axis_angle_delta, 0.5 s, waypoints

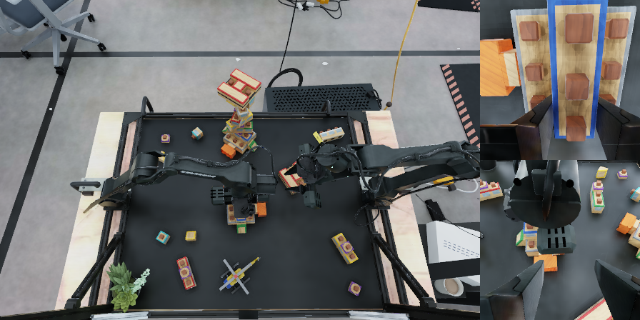R 2 -130 197, 1 76 -65, 100 -1 0, 46. L -12 19 51, 1 1 -100, -5 100 1, 31. Camera -295 17 1010, 41 0 -91, 0 -100 0

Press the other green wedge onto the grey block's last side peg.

right position: 0.0 0.0 0.0; rotation: -0.15 0.16 -0.98 0.3; gripper: 4.6
left position: -0.6 0.3 0.1; rotation: -0.01 0.01 1.00 20.7; gripper: 0.0
